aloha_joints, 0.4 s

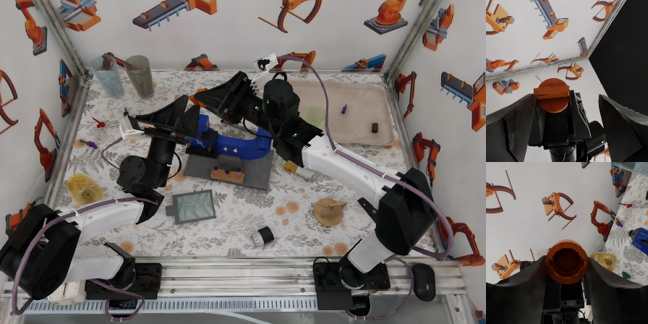R joints 42 90 71 18 -12 67, 336 78 349, 60 80 -3, 29 -26 -92, 42. L joints -34 72 24 74 -16 -89, 318 117 349, 88 -23 42, -36 26 90, 70. Camera -172 7 954, 49 -2 -87, -1 -100 2
[-0.591, 1.249, 0.421, 1.292, -0.278, -1.559, 0.74, 0.726, 1.574, 1.233, 0.314, -0.205, 1.164, 0.44]

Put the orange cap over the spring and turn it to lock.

[-0.599, 1.259, 0.415, 1.272, -0.245, -1.564, 0.73, 0.719, 1.568, 1.241, 0.327, -0.183, 1.170, 0.00]
